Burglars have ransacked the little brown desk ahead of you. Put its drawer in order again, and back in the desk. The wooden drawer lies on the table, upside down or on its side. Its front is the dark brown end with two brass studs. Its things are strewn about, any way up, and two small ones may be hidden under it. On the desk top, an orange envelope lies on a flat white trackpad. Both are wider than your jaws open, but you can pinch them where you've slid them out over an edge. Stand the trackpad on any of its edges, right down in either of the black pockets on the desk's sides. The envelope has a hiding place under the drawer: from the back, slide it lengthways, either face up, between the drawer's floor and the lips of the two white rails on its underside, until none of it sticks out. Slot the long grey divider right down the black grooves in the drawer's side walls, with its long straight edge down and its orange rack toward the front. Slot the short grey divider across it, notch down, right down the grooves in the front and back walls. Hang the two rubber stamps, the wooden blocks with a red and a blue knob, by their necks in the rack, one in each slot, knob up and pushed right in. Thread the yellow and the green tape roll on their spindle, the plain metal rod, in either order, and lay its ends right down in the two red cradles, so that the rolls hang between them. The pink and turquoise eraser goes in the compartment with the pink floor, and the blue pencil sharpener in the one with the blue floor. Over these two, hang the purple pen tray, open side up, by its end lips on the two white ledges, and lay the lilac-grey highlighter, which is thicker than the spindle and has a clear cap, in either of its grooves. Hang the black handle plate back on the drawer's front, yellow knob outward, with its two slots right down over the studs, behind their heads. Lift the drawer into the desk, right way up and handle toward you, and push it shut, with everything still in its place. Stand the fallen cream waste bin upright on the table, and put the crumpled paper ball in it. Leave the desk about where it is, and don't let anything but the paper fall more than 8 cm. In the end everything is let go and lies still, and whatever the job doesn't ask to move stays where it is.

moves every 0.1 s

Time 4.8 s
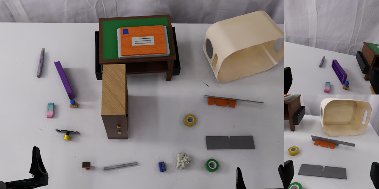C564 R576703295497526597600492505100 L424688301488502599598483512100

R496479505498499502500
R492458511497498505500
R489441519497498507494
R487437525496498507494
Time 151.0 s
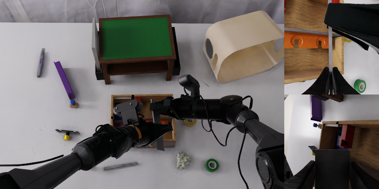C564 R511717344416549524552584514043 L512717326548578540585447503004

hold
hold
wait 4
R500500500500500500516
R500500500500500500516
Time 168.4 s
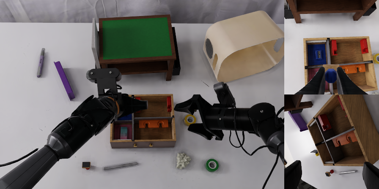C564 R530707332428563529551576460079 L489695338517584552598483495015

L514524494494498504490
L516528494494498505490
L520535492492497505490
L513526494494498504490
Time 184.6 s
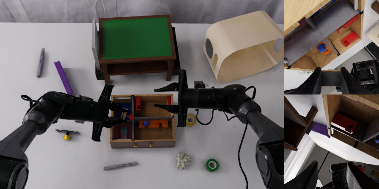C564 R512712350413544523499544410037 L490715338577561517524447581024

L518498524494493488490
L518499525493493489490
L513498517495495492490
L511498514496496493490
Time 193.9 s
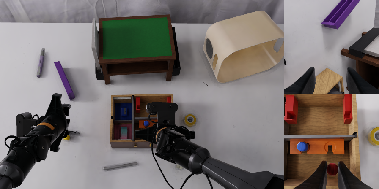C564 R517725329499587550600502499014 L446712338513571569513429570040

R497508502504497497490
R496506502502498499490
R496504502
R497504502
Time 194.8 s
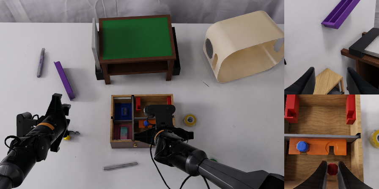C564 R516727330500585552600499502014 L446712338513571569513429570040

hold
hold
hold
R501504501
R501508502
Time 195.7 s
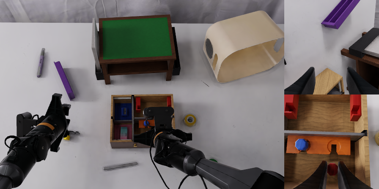C564 R516731330499586551600500503014 L446712338513571569513429570040

R502501511
R501498514
R500496516
R499495515
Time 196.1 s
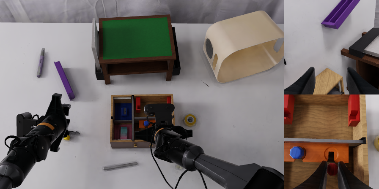C564 R516732333500586551600499502014 L446712338513571569513429570040

R499496511
R499496510
R499496512
R500495513
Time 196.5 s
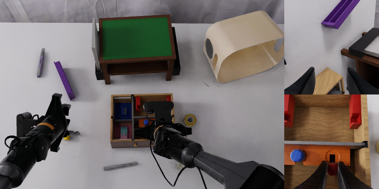C564 R516732334499586551600499503014 L446712338513571569513429570040

R500497513
R500499512
R500498510
R500497508
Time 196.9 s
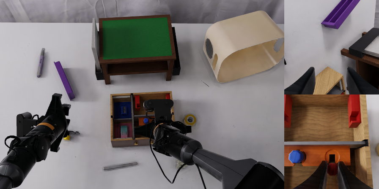C564 R516733336500586550600499502014 L446712338513571569513429570040

R500496507
R500496507
R500496507
R500496507
R500496506
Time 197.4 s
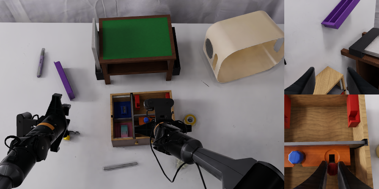C564 R516733337499586551600499502014 L446712338513571569513429570040

R499496504
R499497502
R499497501
R498498500
R498498500
R499498500
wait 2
R499499497 L513502493503507503500
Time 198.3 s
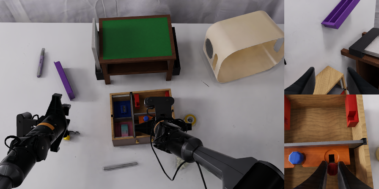C564 R516732338499586551600500502014 L446712338513571570513429569040

R499499494 L527504485505513505500
R499499494 L524503487505511505500
R500498494501497500490 L526503486506512505506
R502497495501496500490 L531504484507515505506
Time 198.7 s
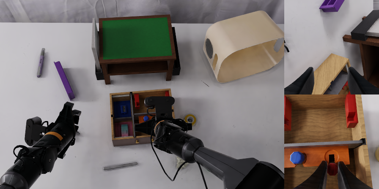C564 R516731338498586552600501502014 L455714333520567571525426563044

R502499495500496499490 L525503487505512504500
R502500495500495498490 L527503486505513504500
R504501494500494498490 L531504483506515503500
R504502494499496498490 L525503486505512502500
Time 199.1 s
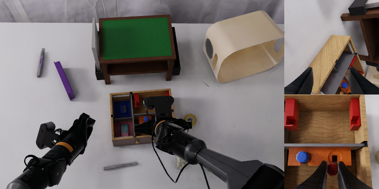C564 R515730338495585553600501507014 L463715328528565571537424554046

R504504495499498498490 L526504485505513502506
R505505495 L531504483506516502506
R505505495 L526504486505513501500
R505505495 L528505485504514500500
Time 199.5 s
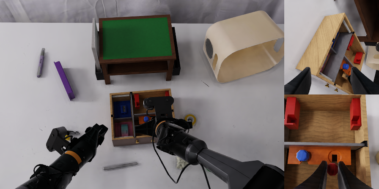C564 R515730337495585553600501509014 L472716323539560570546422542051

R504504496 L532508482504516500500
R503503497 L527509485502514501500
R501501499 L527509484502514500506
L527509483502514500506
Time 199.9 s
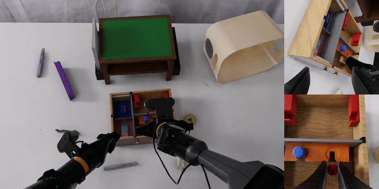C564 R516730337496585552600500509014 L480717318548557567551420532054

L528509482502514500500
L519507488501509500500
L516507490500507500500
L514507491499507500500
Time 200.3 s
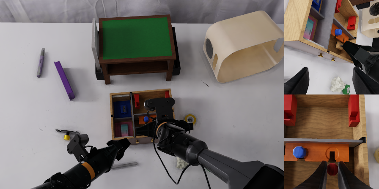C564 R516730337496585552600500509014 L487718314557555562554419523056

L514507490499507500500
L513507491499506500500
L512506492500506500500
L510506493500505500500
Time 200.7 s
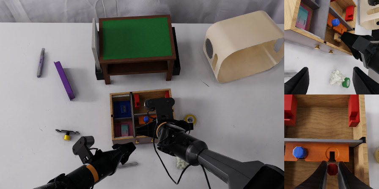C564 R516730337496585552600500509014 L491719312560554559554418519056

L510506493499505500500
L509507493499505500500
L509507494499504500500
L506506495499503500500
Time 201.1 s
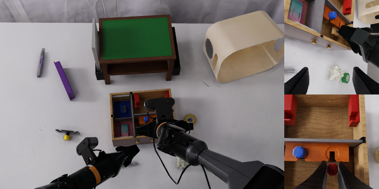C564 R516730337496585552600500509014 L493719310564553556554418516056

L504505497
L502505498
L501505498
L501505498
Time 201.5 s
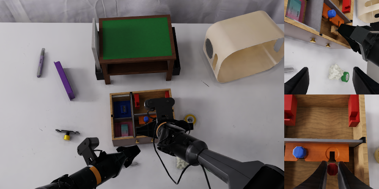C564 R516730337496585552600500509014 L494719310564553555554417516056

L501505498
L501504499
L501502499
hold
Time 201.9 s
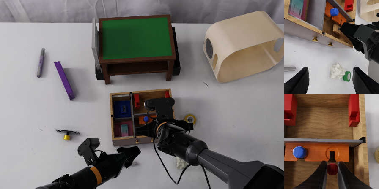C564 R516730337495585552600500509014 L494720310564554555555418516056

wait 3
R501500502
R501501504
R501501506
R501501507
R502502508
R502503507
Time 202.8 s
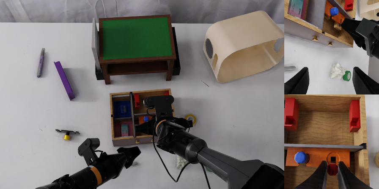C564 R516730339495585553600500510014 L494720309564554554555418516056

R502504507
R502504506
R502504506
R501503507
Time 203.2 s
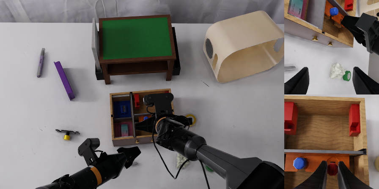C564 R516730340495585553600499509014 L494720309564554554555418516056

R501503507
R501503506
R501505503
R501507502
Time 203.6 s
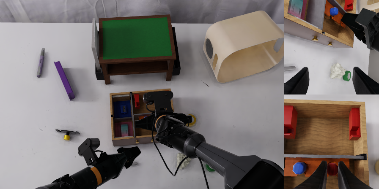C564 R516730342496585553600499509014 L494720309564554554555418516056

R501507501
R501505501
R501504501
R501503501
R501503501
R501503501
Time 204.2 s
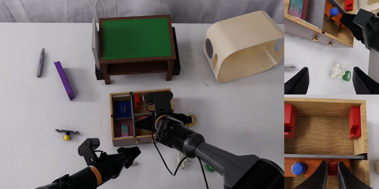C564 R516731342496585552600499509014 L494720309564554554555418516056

R501503501
R501503501
R501502500
hold
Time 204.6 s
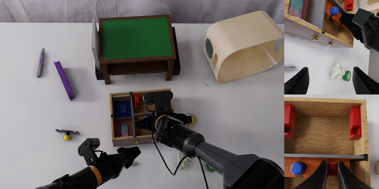C564 R516731342496585552600499509014 L494720309564554554555418516056

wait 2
R500501500500500500514 L498502499504504507500
R500501500500500500511 L495504498508507513500
R500500500500500500508 L494506498510510518500
L493504499511511520500
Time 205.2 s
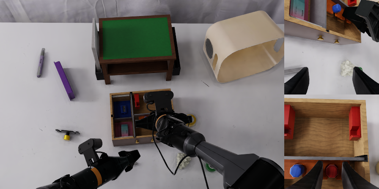C564 R516731342495585552600500509024 L493723308561559553567426505056

R500494495 L493503499511512519500
R500488491 L493503499511512519500
R504477483499499499500 L493503499510513519496
R507468477497498498500 L493502499510513519500
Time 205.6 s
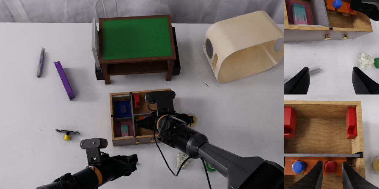C564 R517727341495585552600501508024 L491725308555567551581444486054

R517473472493495497512 L493501499508512517500
R527483470489492496512 L493501499507511516500
R529491471488492496505 L495501499505509513500
R532498472487492495506 L495501499505510512495
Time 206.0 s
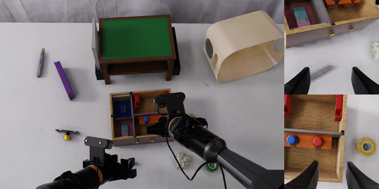C564 R524721332495590543599499515037 L488727307549573549587460472052

R533502471486491495506 L495500500504510512495
R531504472487491496500 L494500500504510511500
R531506471487491496505 L494500500504511512500
R531508470487490497505 L493501500504511512500
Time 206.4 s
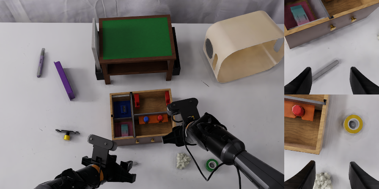C564 R535723324496596529597497524044 L487729306545577545588473460049

R530509471487490497500 L494501501504511512500
R530512471487491497506 L493501501503511512495
R530514471487491497506 L493501501503512512495
R529514472487491497500 L493502500503512512500
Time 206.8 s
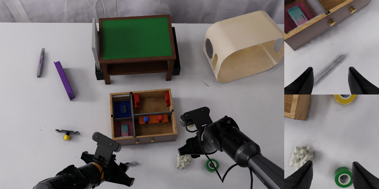C564 R546727315497599515594498533050 L486729306540581542584485448045

R527519473488491497510 L493503500502513512500
R523521476489492498509 L493504500501512511500
R519521479491493498500 L493504500500510509500
R514518485493495499500 L494503500499507507500
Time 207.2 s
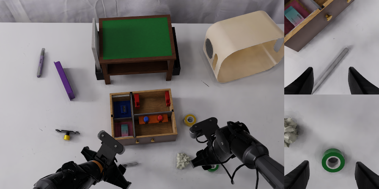C564 R554733308500600503592499540059 L484730306536585538576496436045

R507511491496497499500 L493504500499511509495
R502505496 L492506499498515512495
R500502498 L491507498497519513495
R499502498 L490507498496520513500
